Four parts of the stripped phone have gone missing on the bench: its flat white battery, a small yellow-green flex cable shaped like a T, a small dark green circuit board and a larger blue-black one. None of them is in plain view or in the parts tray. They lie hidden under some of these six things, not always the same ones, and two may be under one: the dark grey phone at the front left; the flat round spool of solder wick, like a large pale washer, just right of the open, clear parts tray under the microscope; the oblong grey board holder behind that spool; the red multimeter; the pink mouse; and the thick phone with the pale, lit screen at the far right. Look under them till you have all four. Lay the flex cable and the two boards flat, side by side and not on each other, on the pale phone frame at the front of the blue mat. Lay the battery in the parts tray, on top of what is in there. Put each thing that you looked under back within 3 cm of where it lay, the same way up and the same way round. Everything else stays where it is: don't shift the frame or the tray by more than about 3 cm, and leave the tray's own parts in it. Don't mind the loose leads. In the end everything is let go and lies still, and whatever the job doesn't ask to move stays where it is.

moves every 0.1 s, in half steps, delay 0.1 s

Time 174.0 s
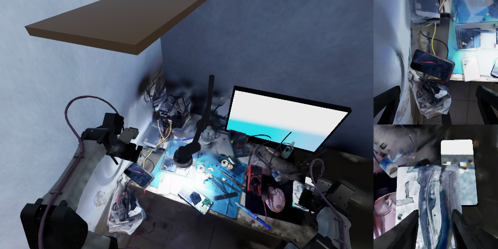C546 R624693329526580554588503453039 L438662362512591540596500472090

R405466594510502490490
R410462600513504490490
R415452614517504490490
R416436631524504489490
R411426642532502489490
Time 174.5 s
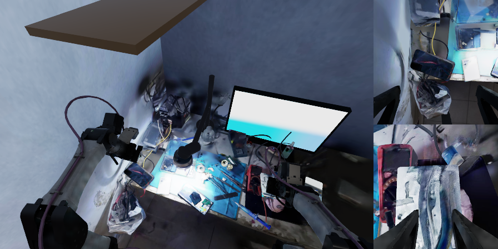C546 R596698344515586549595501469039 L438662362512591540596500472090

R407426645533500490490
R401430645532498493490
R397432643531496494490
R393432643530494497490
R389432641529492498490
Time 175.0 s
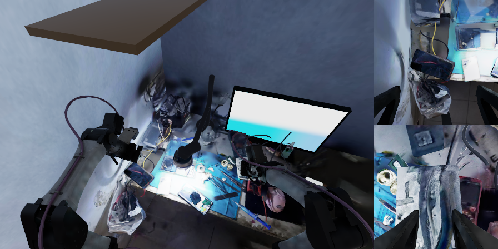C546 R571696366510585552598499483039 L438662362512591540596500472090

R386436641527492500490
R382442636526490498490
R387460625522490499490
R392474616519490498490
R418498594519494498490
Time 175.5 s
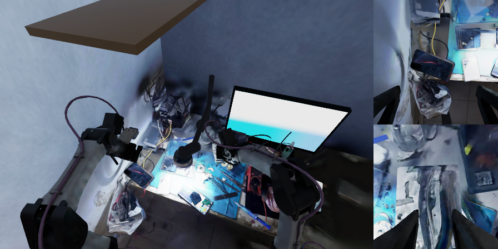C546 R544696390501582557600501497039 L438662362512591540596500472090

R438512574519496498490
R467518550519500498490
R481514544521502502490
R488496547525504504490
R491488544528504504490
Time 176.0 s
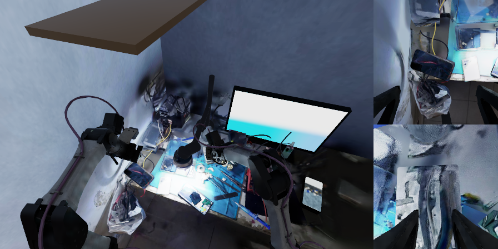C546 R535711395500584554600499501039 L438662362512591540596500472090

R493488540525504504490
R495494534521504502490
R498490527517504500490
R502488519513504498490
R505486514512504496490
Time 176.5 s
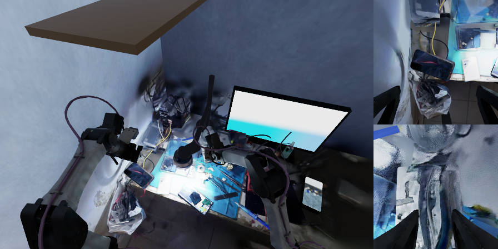C546 R534713399497580560600503501039 L438662362512591540596500472090

R504486512509504496490
R504486512509504496490
R506486511509504496490
R506486511509504496490
R504486509508504497490
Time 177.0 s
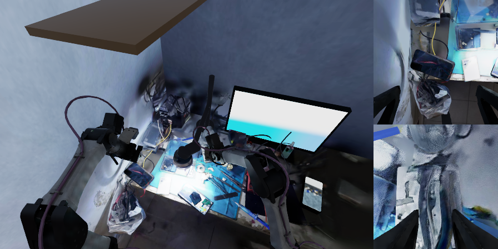C546 R534713399497580560600502501039 L438662362512591540596500472090

R503486510506504498490
R502488509507502500490
R499488508
R496488508
R495488506
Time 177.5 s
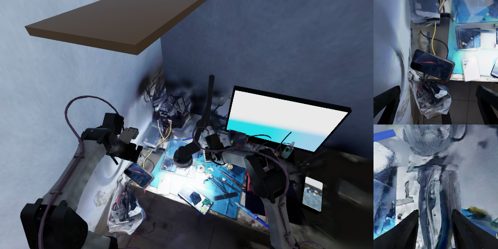C546 R535713400500578562600500500039 L438662362512591540596500472090

R495490506
R495490504
R497492502
R497492502
R498494501
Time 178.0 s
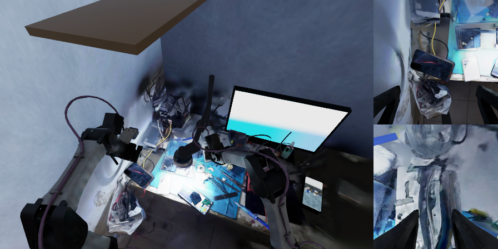C546 R535713401500578563600501500039 L438662362512591540596500472090

R500494500
R498494501
R500494500
R500494500
R500494500
R500496500
R500496500
R500496500
R498494501
R500502500
R500508497
R500512497
R499512498
R499512498497500500514
R499512498497500500514
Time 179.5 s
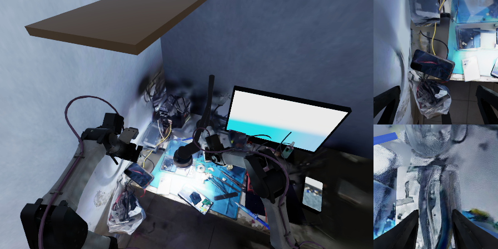C546 R535713400499577564600501500040 L438662362512591540596500472090

R500514497497500500512
R502518493493500498500
R504522489490500497500
R505524486489500496500
R505524486489500496500
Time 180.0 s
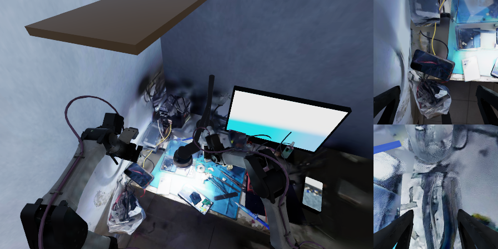C546 R534712402498575566600502500052 L438662362512591540596500472090

R505522486490500497500
R503520490493500498500
R502516493
R501514494
R500512497
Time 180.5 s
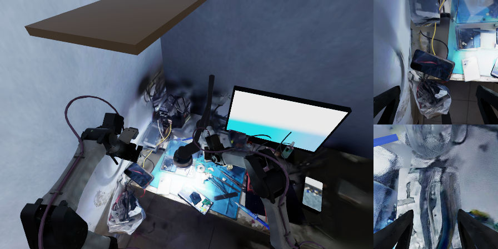C546 R534713401499577564600501500052 L438662362512591540596500472090

R500512497
R499510498
R499510498
R499506498
R500506500
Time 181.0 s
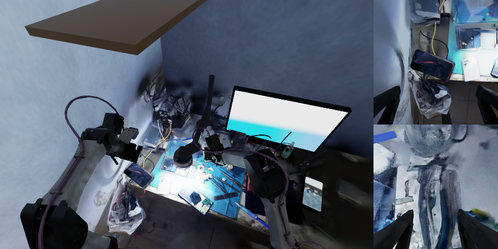C546 R535714400499577564600501500052 L438662362512591540596500472090

R500506500
R499506498
R499504498
R499504498
R500504497
R500504497
R500504497
R500504497
R500504497
R500470497 L519530486504494499500
R500438497 L540560473508490497500
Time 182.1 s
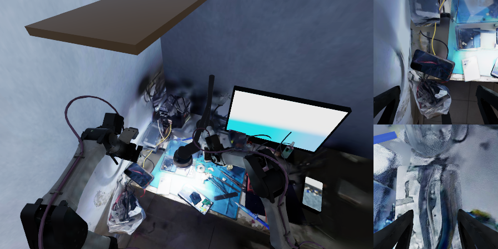C546 R534714401499577564600501500052 L438662362511591540596500472090

R505410494 L564598455514484495492
R508382491 L579606456524476495492
R536370465504498502510 L584608465531470494490
R561368444506498505510 L583604478537464492494
R588392417491496504522 L579600486538460491500
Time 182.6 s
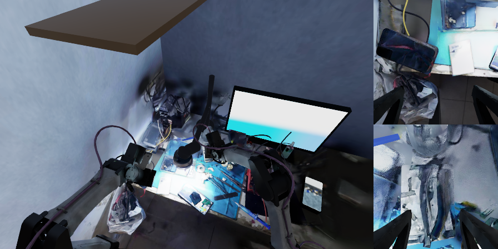C546 R536705396500580561600500501059 L453687346509591540597501475079

R608422404476496501517 L580598487537458490500
R614442399463496500520 L568576497533460490500
R612458383454494499512 L554560505526462491500
R607462369450490497507 L526524518522468489500
R605462363449488498500 L508504521518474491500
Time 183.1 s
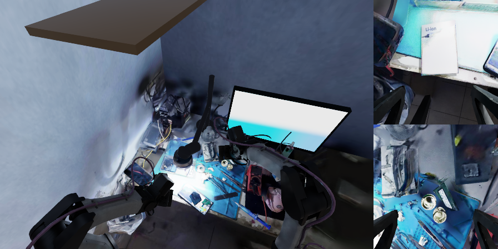C546 R556692381499588547600501500089 L468708338503586551599503488077

R587466377454488499500 L496494518514482495500
R568470394462490499500 L493498510509488498500
R536474428476490501500 L489502506506492501500
R515472456488492501500 L490504503504494502500
R506466478500494503500 L491504502
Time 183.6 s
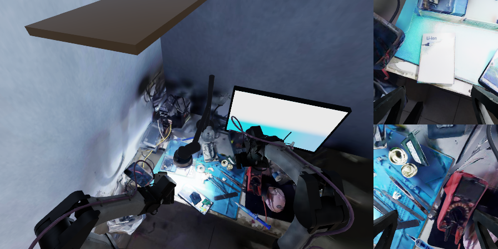C546 R571691364499597523600500503089 L469707340503582557600499497077

R504464489504496502500 L493504500
R505462494507498502500 L497502500
R506462495507498502500
R506466498507500502500
R504478499
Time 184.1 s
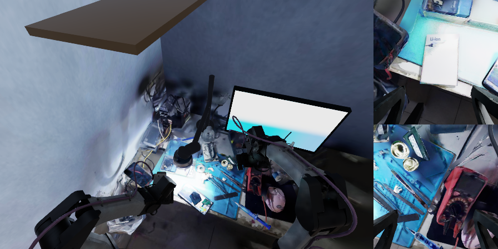C546 R571688362498597523600501505089 L468708340501582558600500499077

R502494499
R500504497
R500504500
R501504502
R501504502
R501504502
R500504500
R500504500
R500504500
R500504500
R500504500 L503506518498508501500
L506512538498514501500
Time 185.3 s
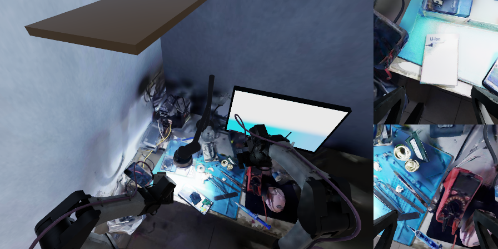C546 R571686362498597524600501505089 L468708340501582557600500498077

R500504500 L510528540499516498500
R500504500 L517534540504514495500
L526526531507512490500
R500504500 L521522522507508490500
L515516516506504491500
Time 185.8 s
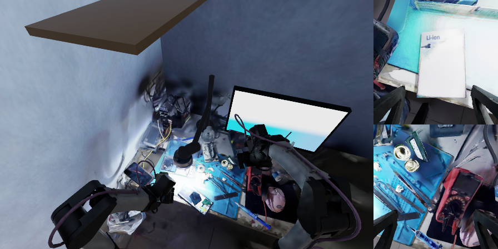C546 R571686362498597524600501505089 L467716344501584555600504492077

L512516516506502491500
L508510514505502494500
L508508514505500494500
L508508514502500493500
L508508514502500493500
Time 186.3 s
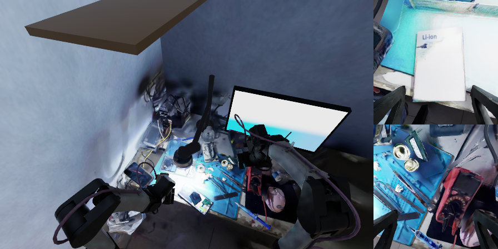C546 R571687362498597523600501505089 L468717344503583556599503490077

L508508514502500493500
L508508514502500493500
L508508514502500493500
L508508514502500493500
L508508514502500493500
L508508514502500493500
L508508514502500493500
L508508514502500493500
L508508514502500493500
L508508514502500493464
L508506514502500493464
L500504513503498498480
L498504511503498498480
L500504513503498498480
L500504513
L498504511
L498504511
L498504511
L498506511
L498504511
L498504511
L498504511
L498504511
L498504511
L500470513
L498434511
L491396524503514498490
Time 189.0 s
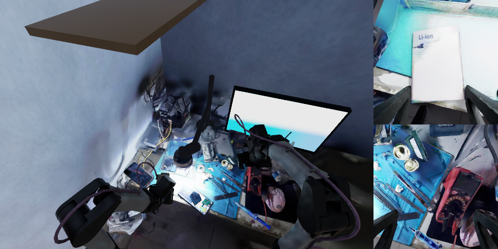C546 R571687362498597523600501505089 L469717344504583555599502489062

L488362541505530494490
L480384557504556495490
L479424558500582500490
L485468556495602504490
L499484556498614501490
